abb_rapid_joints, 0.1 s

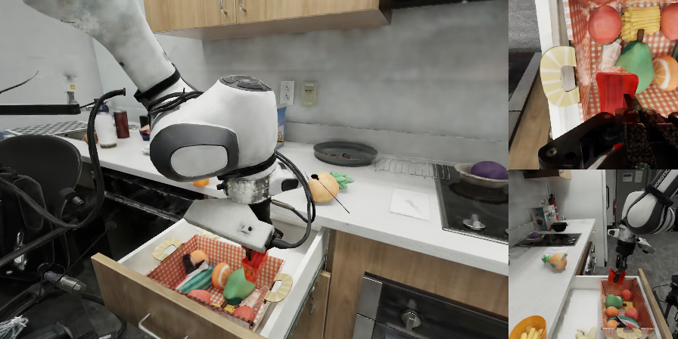R joints -19 2 16 -149 26 158 -46, 470 -14 199, 16 17 -97, -34 93 11, 1. Camera 173 -346 551, 64 68 -36, 73 -69 -1
MoveAbsJ [-19.3,1.8,16.1,-149.4,26.5,157.9,-46.1], vmax, fine, tool0;
g_MoveTo 1.0;

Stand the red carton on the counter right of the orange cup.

MoveAbsJ [-19.2,-0.3,16.0,-150.9,24.1,156.4,-42.5], vmax, fine, tool0;
g_MoveTo 0.1;
